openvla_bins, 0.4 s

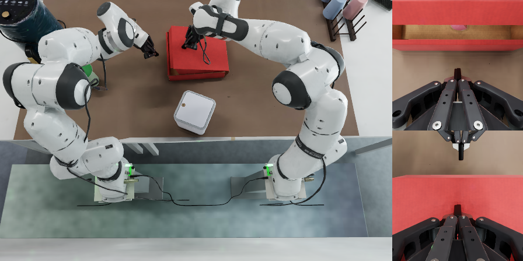R -54 -397 1175, -55 30 78, -9 -95 30, 0. L -198 -377 1225, 42 22 88, 7 96 -28, 1. Camera 1131, 0 -27 -96

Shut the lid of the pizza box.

127 129 132 128 128 127 0 128 128 128 128 128 128 2
